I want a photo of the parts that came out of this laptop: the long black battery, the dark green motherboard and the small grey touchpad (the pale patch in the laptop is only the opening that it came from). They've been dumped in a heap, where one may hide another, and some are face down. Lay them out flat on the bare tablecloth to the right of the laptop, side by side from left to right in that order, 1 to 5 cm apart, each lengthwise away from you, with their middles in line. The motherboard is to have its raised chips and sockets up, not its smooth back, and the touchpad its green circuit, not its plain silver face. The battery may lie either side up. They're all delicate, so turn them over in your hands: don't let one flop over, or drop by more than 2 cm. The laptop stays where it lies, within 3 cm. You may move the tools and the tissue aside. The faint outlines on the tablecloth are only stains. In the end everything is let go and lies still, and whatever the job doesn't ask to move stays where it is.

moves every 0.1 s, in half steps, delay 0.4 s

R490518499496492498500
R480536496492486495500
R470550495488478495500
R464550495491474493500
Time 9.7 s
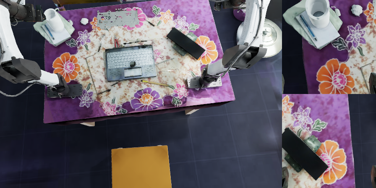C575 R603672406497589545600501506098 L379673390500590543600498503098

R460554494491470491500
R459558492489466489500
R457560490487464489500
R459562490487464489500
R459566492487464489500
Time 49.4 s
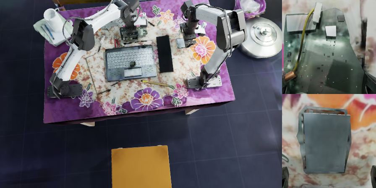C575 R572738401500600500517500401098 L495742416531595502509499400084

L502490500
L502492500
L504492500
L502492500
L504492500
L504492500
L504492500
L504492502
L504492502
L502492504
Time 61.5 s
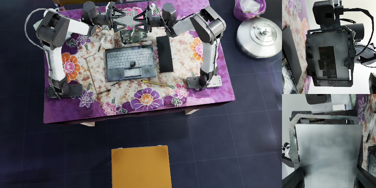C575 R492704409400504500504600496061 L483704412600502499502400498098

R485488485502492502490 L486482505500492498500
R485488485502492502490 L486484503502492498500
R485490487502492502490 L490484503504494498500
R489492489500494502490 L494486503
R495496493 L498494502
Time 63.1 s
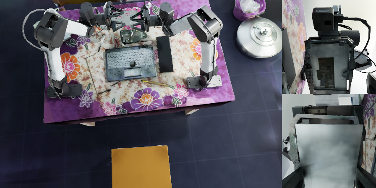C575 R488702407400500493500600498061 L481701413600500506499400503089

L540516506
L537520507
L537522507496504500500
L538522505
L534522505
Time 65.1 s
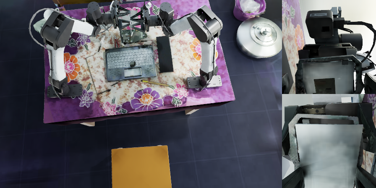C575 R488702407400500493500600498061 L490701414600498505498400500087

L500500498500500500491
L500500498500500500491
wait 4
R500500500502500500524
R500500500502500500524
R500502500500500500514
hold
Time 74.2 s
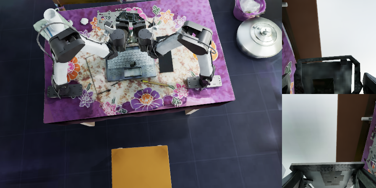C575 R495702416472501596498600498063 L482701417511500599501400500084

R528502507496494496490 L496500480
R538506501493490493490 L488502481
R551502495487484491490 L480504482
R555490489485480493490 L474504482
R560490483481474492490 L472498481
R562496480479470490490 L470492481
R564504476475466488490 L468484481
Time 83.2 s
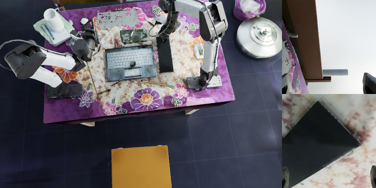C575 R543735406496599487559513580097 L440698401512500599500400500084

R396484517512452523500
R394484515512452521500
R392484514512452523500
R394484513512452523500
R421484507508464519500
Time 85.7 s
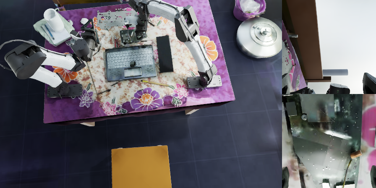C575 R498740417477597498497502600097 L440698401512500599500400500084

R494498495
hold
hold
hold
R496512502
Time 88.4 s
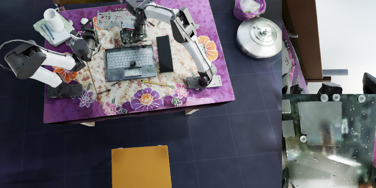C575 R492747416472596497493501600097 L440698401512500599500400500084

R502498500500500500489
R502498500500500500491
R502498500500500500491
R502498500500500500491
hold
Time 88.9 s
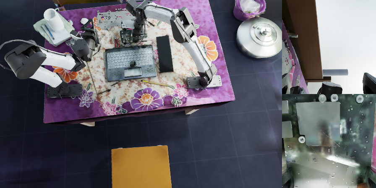C575 R492747416472596497493501600084 L440698401512500599500400500084

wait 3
R502474500
R504450500
R510430501502504502490
R507412507506508505490
R515402507509516509490
R523396508511524511490
R540410502511534511490
R552430499509542509490
R567454492508550505490
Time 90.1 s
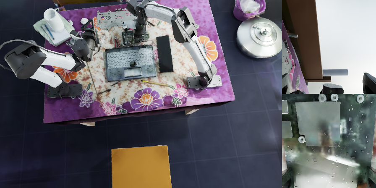C575 R496745412477597493494506600084 L440698401512500599500400500084

R575466493508554505490
R579470493508558505490
R579468493508560505490
R577468495508560505490
R575470497508560505490
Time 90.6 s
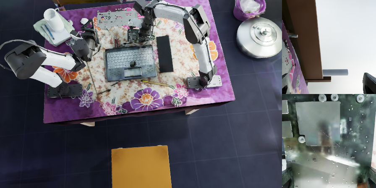C575 R504735407475597499511504599084 L440698401512500599500400500084

R575472497508560505490
R577474497508560505490
R577474497510560505490
R575476497510560505490
R575478497510560505490
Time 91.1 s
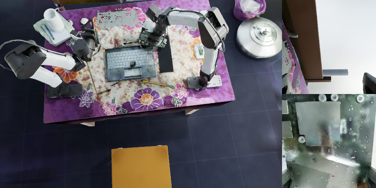C575 R523735399478597508546503589084 L440698401512500599500400500084

R577480497510562505490
R577480497510562503490
R577482497510560503490
R577482497510560503490
R581486493510560503490
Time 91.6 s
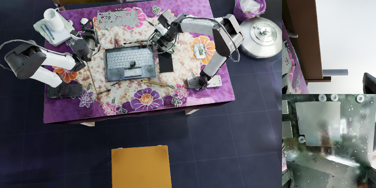C575 R540735393483597515573503568084 L440698401512500599500400500084

R577490493510558501490
R573494495508554501490
R564500498508548501490
R558506499508544501490
R537500507508530499490
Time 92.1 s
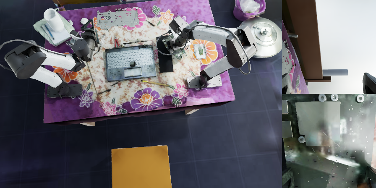C575 R556735387489597521592502538084 L440698401512500599500400500084

R523506514508522499490
R512512519510514501490
R513516517508512499490
R511514517506510499490
R508512519506508499490
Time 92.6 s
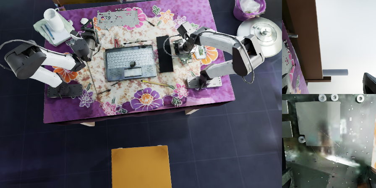C575 R567739382495597523599501515084 L440698401512500599500400500084

R509514517506506497490
R507512515504506496490
R507512517504506496490
R504512518506506497490
R505508516504504496490
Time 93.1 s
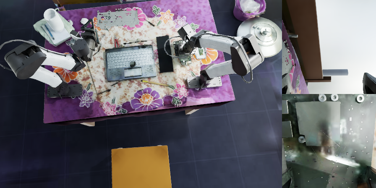C575 R568743383494597525599503511084 L440698401512500599500400500084

R507502515504504496490
R505496516506504497490
R504494518506504497490
R505494516506504497490
R505494516506504499490
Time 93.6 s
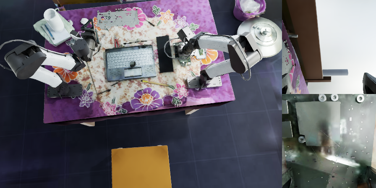C575 R568746382495597525599502511084 L440698401512500599500400500084

R503494516504504498490
R501496512
R499494510
R497492510
R495492510
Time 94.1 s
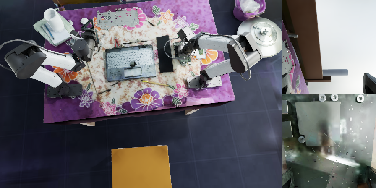C575 R569746383496597526599502510084 L440698401512500599500400500084

R493492509
R495494508
R498496504
hold
hold
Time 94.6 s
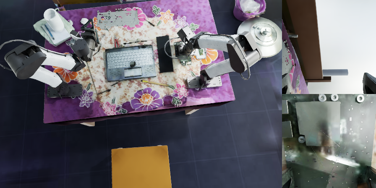C575 R569746384497596526600500509084 L440698401512500599500400500084

hold
hold
R500500498500500500515
R500500498500500500515
R500500498500500500510
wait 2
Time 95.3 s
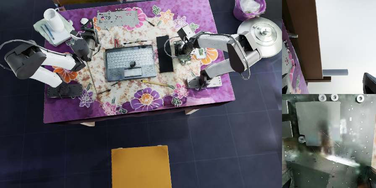C575 R569746385497596527600501509086 L440698401512500599500400500084

hold
R500472498
R500442498
R493410507506500505500
R489398515509500507500
R491388511508500505500
R493382509506500505500
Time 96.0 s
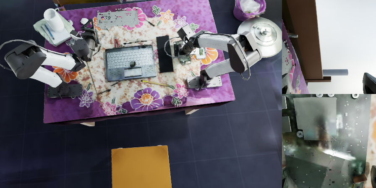C575 R570744383499597524600499508097 L440698401512500599500400500084

R491374511506500505500
R491372511508500505500
R491418511506498505500
R493462509506500505500
R498494500
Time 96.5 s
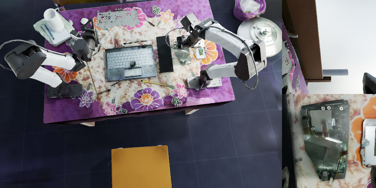C575 R570722384499597524600499508097 L440698401512500599500400500084

hold
hold
hold
hold
hold
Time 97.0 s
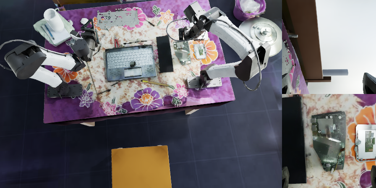C575 R569708385497596527600501508097 L440698401512500599500400500084

hold
hold
hold
hold
hold
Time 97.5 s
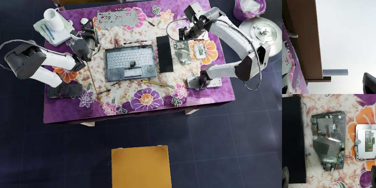C575 R569709385497596527600501508097 L440698401512500599500400500084

hold
hold
hold
hold
hold
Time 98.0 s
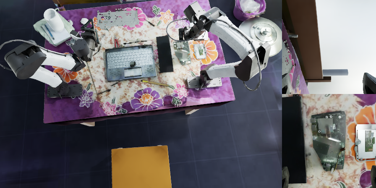C575 R569709385497596527600501508097 L440698401512500599500400500084

done
